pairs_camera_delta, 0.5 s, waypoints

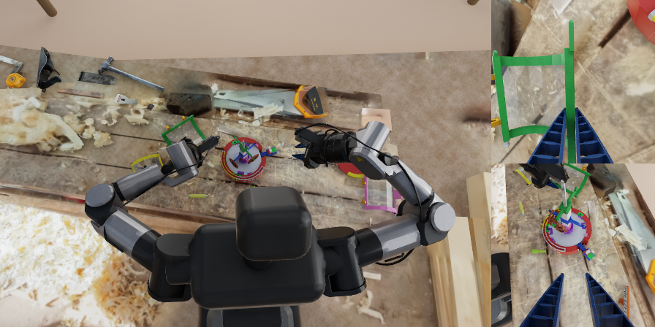R 172 -40 1074, -56 2 83, 35 -90 26, 28. L -213 -51 1298, -3 -19 98, 52 84 17, 10. Camera 1271, 1 -30 -95

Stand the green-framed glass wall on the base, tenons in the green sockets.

R: rotation rx=+0.0 ry=+0.0 rz=+0.1 grip=+1 | L: position x=+1 y=-9 z=-27 rotation rx=-0.1 ry=+0.0 rz=-0.1 grip=-10
